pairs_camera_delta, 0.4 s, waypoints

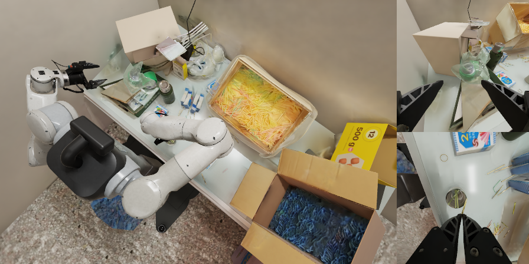R -138 35 1129, 17 25 95, 72 -69 5, 4. L -495 -295 1081, 70 -29 65, 51 84 -18, 82. Camera 1231, 0 -20 -98

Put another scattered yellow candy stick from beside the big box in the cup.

R: position x=-7 y=+7 z=+21 rotation rx=-6.2 ry=-2.5 rz=-10.2 grip=-4
